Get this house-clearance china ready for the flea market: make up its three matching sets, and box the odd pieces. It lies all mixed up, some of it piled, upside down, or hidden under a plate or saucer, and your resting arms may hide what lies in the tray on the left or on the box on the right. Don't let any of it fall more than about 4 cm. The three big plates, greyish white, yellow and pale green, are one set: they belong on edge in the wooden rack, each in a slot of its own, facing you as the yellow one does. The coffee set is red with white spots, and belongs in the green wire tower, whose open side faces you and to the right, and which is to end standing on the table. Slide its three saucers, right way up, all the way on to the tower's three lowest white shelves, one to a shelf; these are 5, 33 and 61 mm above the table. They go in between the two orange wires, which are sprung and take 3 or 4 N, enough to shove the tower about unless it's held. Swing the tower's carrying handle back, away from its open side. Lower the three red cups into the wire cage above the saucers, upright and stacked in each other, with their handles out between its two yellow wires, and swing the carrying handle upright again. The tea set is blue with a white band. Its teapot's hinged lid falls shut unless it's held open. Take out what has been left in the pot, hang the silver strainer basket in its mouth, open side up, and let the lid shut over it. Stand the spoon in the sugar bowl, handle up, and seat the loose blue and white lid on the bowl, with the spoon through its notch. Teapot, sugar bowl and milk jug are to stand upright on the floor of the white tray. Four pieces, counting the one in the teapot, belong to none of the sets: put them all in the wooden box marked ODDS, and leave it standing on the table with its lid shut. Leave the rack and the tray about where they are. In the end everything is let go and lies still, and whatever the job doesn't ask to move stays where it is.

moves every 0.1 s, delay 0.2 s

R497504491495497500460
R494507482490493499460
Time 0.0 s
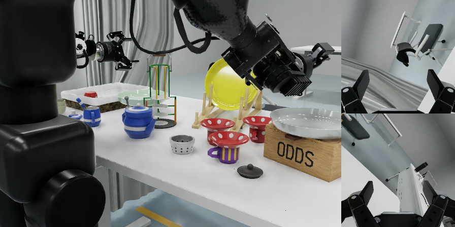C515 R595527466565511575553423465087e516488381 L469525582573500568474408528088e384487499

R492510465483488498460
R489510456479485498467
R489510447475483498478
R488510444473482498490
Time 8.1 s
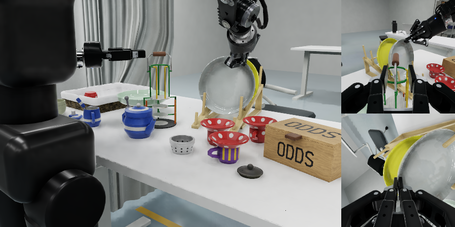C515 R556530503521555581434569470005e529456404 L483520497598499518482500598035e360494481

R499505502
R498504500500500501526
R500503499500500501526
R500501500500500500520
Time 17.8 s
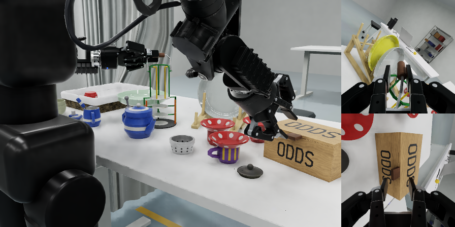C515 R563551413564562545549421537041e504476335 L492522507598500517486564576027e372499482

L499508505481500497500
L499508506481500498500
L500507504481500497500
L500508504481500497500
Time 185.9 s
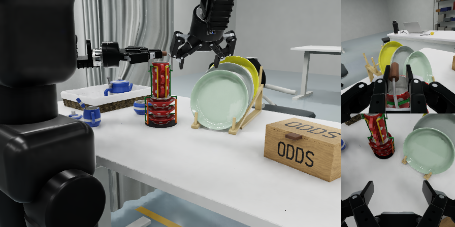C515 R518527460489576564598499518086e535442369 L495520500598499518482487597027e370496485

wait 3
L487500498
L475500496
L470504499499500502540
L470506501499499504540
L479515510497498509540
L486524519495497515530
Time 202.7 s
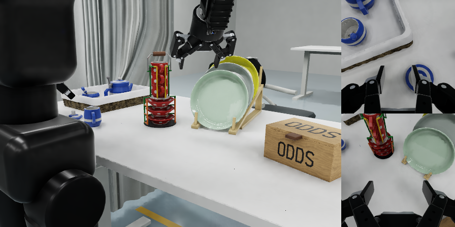C515 R518527460489576564598499518086e535442369 L416560526551576540452487587044e338476474

L498503490492511506500
L499501496496505503500
hold
hold
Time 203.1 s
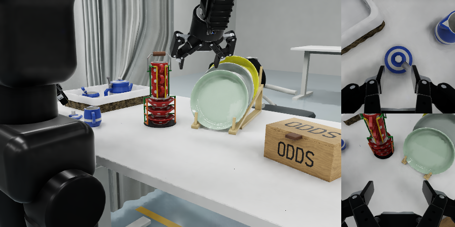C515 R518527460489576564598499518086e535442369 L414563517548586516471499596044e340472483

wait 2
L503505501
L507511502
L510515501
L511514502
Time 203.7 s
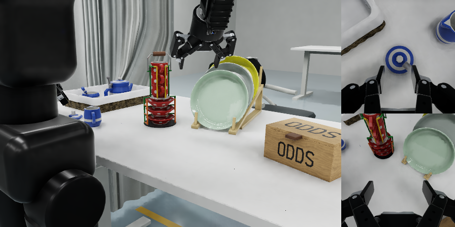C515 R518527460489576564598499518086e535442369 L415564517547587515472499596044e341472484

L511513502
L511512502
L507508500500500499460
L504503499500500499460
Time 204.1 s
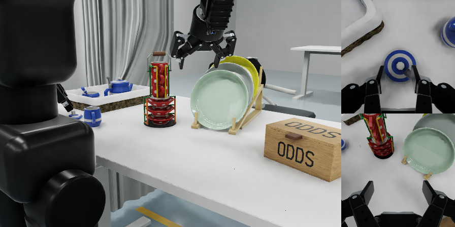C515 R518527460489576564598499518086e535442369 L418570519547587515472499596044e345477484

L501501499500500500468
L500501499500500500488e500497503
L500501499500500500489
L499500499500500501489
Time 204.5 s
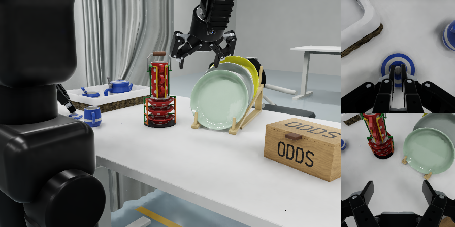C515 R518527460489576564598499518086e535442369 L419571519548586515472499596013e346479485

hold
hold
hold
hold
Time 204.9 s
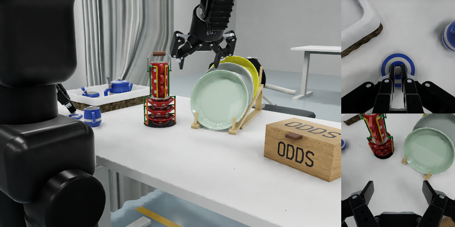C515 R518527460489576564598499518086e535442369 L419571519548586515472499596013e346478485

L499495500
L499489500
L501475505
L502465509
L502453518501500500490
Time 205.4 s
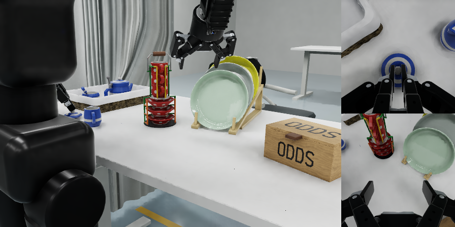C515 R518527460489576564598499518086e535442369 L419568518548587515471499596013e345476486

L501446524501499500490
L503448534501498500490e501463521
L504455539501498500490e507466523
L503468554503497501490
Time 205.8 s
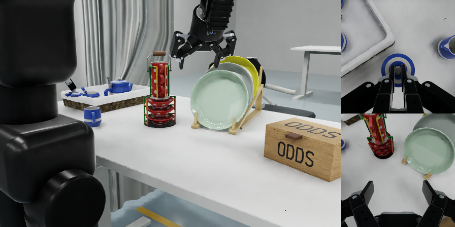C515 R518527460489576564598499518086e535442369 L420553524547587515470500595013e343468489

L505479561503496500490
L509496561501495499490
L512507559501495498490
L513520549501496497490e542513522
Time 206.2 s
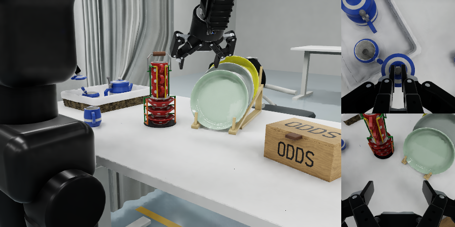C515 R518527460489576564598499518086e535442369 L419541542545587518466499594013e348461497

L513528540500497497490e545513519
L509524530
L511516520501498499490
L508508509
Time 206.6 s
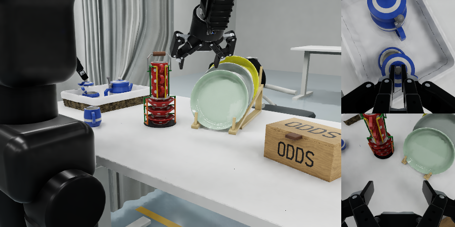C515 R518527460489576564598499518086e535442369 L421551563545587521460499592013e364468505

L506502503
L503498501
L502498500
L502498500
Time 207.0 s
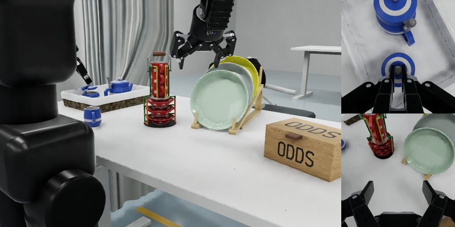C515 R518527460489576564598499518086e535442369 L422555567545587522459498591013e371470507

L501498501
hold
L501504500
L500510500
L500511499
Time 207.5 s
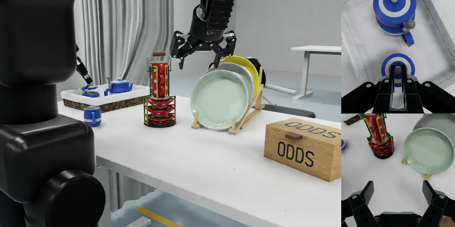C515 R518527460489576564598499518086e535442369 L423554567545586522459498591013e371470507

L501509499
L502508499
L501508499
L502505498499500500523
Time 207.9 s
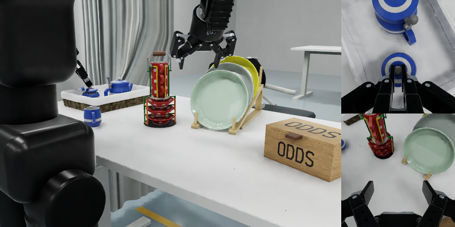C515 R518527460489576564598499518086e535442369 L423557567545586522459498591013e373472507

L501502499499500500523
L501500499500500500519
hold
Le501497502
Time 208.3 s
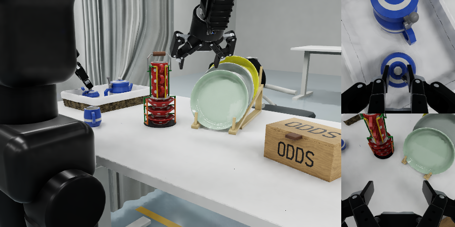C515 R518527460489576564598499518086e535442369 L423559567545587522459499591032e375473507

Le502497502
L499499502
hold
hold
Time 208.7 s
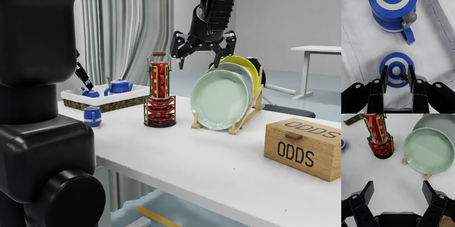C515 R518527460489576564598499518086e535442369 L423559567545587522459498591034e374472507

hold
hold
hold
hold
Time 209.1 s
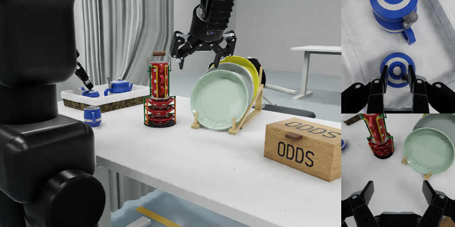C515 R518527460489576564598499518086e535442369 L423559567545587522459498591034e374472507

hold
L494489498
L488477495
L485476490501504502540
L488481485501507504540
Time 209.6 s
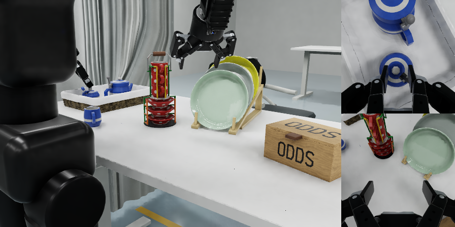C515 R518527460489576564598499518086e535442369 L423556566546586522459499591034e371470507

L499494474503514508532
L506504466504520511513
L513509455504526512505e499486504
L516508453505528513500e505485506
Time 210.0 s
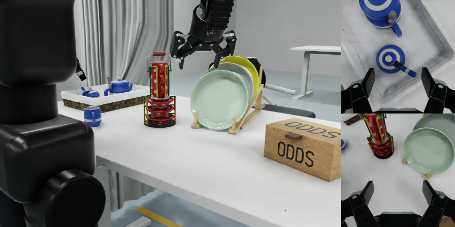C515 R518527460489576564598499518086e535442369 L420551558541589518473493596075e363464506

L519505454506529514500
L520505454506529513500
L522506451505529513500
L521507450505529513500
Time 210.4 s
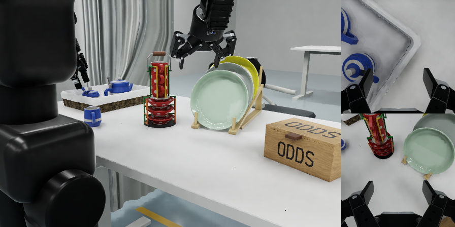C515 R518527460489576564598499518086e535442369 L424556540527596512514484598078e365460508

L523507450504529513500e539496511
L523508449504529514500e549495511
L526504454506530513500
L526505451505531512500
